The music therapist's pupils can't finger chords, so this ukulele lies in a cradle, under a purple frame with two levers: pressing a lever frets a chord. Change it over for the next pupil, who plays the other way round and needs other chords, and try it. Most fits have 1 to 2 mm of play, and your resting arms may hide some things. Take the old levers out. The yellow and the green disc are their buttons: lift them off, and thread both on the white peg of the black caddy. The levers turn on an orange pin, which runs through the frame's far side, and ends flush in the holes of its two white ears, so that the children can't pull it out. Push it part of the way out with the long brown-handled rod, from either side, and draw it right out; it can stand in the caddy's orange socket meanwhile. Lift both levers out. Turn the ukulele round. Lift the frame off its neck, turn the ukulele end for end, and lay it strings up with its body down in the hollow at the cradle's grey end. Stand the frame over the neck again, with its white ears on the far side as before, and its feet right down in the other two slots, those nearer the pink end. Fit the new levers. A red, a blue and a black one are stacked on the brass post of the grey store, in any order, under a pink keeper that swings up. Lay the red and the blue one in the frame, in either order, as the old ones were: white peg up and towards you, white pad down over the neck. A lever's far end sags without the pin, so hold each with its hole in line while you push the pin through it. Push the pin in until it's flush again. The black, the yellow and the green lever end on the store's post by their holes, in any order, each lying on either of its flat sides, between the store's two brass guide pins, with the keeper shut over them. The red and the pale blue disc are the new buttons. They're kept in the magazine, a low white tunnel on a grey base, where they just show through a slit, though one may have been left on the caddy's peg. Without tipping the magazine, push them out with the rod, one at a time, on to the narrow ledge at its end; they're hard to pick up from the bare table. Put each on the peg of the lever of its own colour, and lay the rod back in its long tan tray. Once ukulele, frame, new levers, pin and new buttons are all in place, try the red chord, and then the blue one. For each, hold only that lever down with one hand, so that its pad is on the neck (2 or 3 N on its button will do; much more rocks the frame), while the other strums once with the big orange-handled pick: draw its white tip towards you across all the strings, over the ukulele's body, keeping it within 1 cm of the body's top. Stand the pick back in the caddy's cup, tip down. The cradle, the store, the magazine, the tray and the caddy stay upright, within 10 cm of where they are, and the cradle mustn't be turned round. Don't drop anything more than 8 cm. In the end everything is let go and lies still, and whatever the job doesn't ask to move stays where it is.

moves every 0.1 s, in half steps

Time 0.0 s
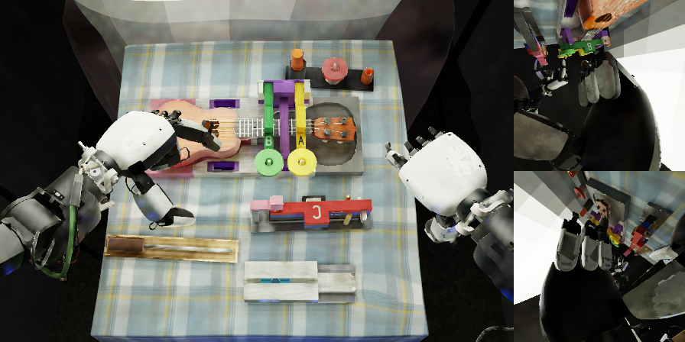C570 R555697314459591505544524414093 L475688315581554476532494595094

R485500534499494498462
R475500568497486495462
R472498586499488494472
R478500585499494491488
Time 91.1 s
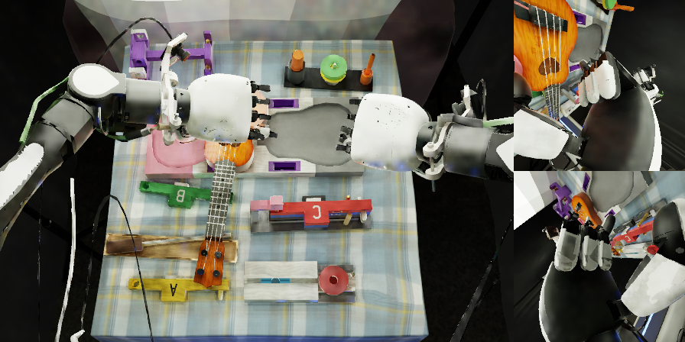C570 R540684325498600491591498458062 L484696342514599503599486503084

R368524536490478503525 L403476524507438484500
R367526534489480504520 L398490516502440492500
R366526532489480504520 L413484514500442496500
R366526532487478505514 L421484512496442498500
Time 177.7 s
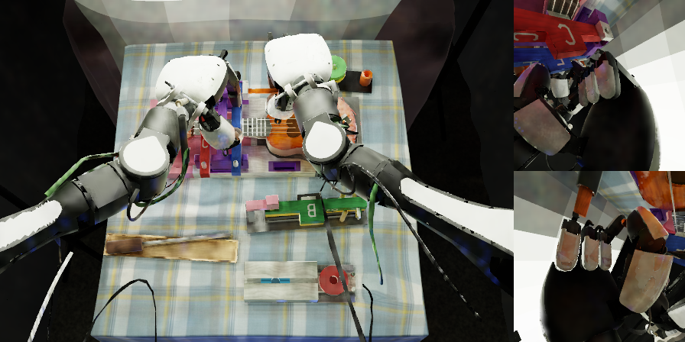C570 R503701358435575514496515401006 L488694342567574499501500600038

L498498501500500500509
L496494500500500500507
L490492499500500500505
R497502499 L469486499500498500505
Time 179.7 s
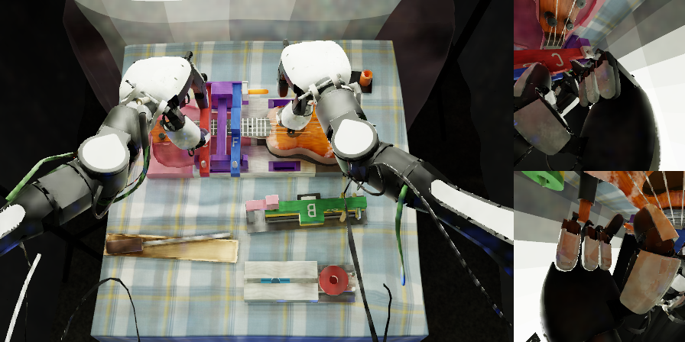C570 R507700353429570505498505400019 L475695342566575498499503600035

R493500500
R493500500
hold
hold
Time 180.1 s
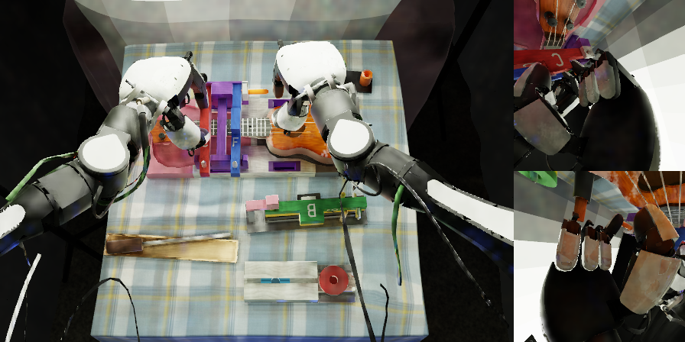C570 R505700352429570504499505400020 L475695342567575498499503600035

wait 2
L500498500502502499490
L500496500504502500490
L498494501507502500490
L495492503507502500490
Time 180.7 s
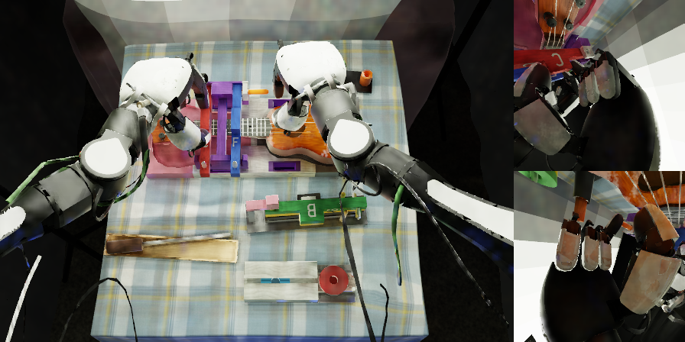C570 R505700352429570504499505400020 L475695342567575499500501600035

L497492502
L498492501
L501492502
L499492503
L499492503
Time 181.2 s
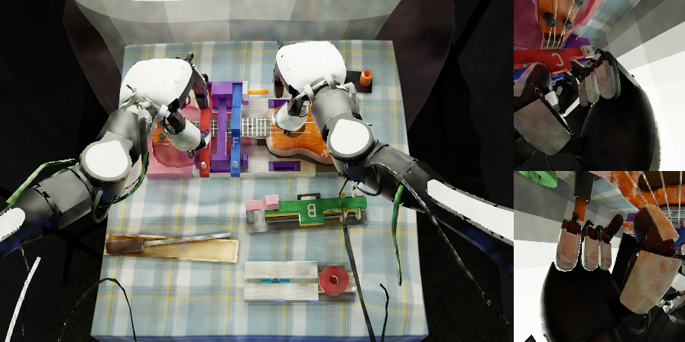C570 R505700352429570504499505400020 L475695342566575500501500600035

L498494501
L500496500
hold
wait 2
L499498503
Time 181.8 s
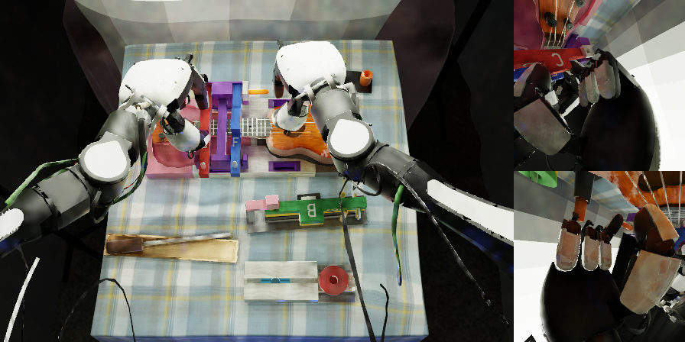C570 R505700352429570504499505400020 L475695342566575499501500600035

L500498504
L499496505
L500494504
L502496503
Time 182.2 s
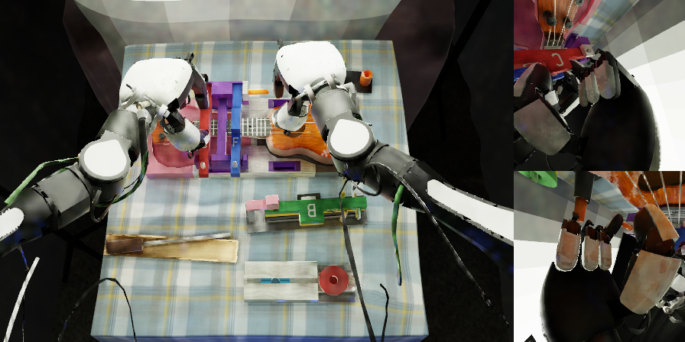C570 R505700352429570504499505400020 L475695342566575499501500600035

L502496503
hold
hold
R498500501 L499496503
R496500500503502501500 L500496504
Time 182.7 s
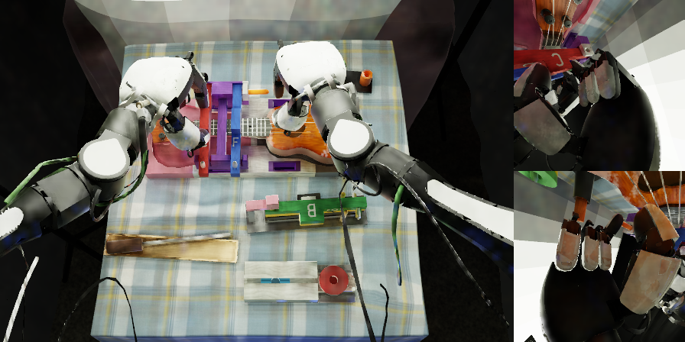C570 R505700352429570505499505400020 L475694342566575499501500600035

R490498499 L500496504
R487498498
R482500497
R477500497
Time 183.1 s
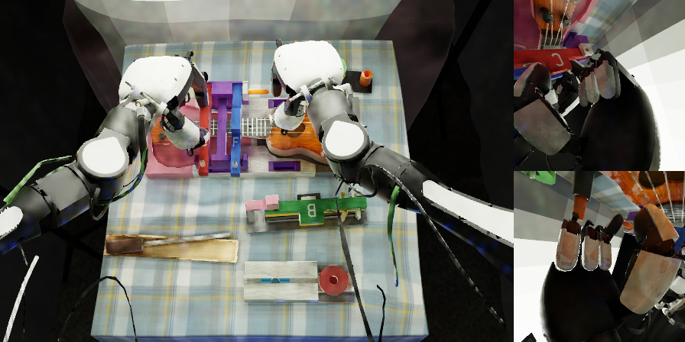C570 R504700353429570506498506400020 L475694343566575499501500600035

R476500498
R477498500
R473500497
R473500497
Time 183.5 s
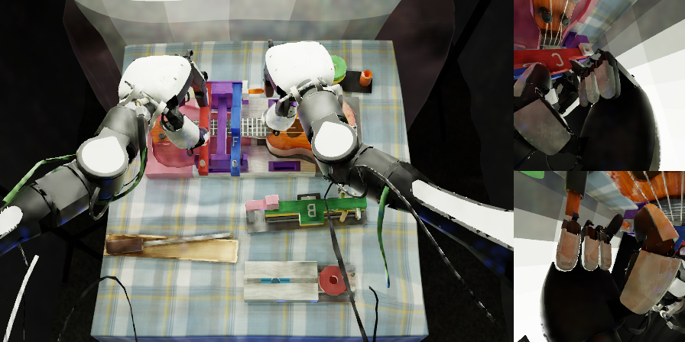C570 R501700353430571507497506400020 L475694343566575499501500600035

R473498497
R473498497
R476498498
R477498497
